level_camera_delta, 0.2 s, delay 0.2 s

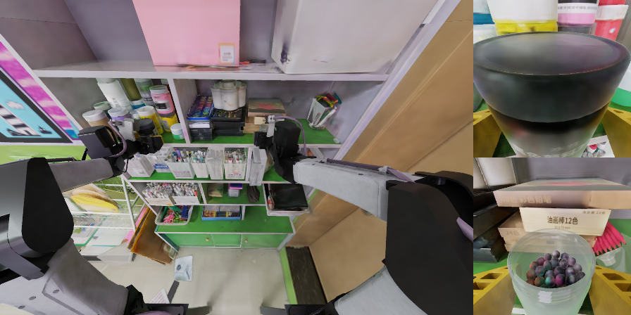R 130 300 483, -7 16 99, 100 0 7, 63. L -372 322 482, 20 15 97, 98 -2 -20, 94. Camera 610, 1 67 74, 100 -1 0

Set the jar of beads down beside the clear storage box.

R507505511499503500488 L499502501500498499500
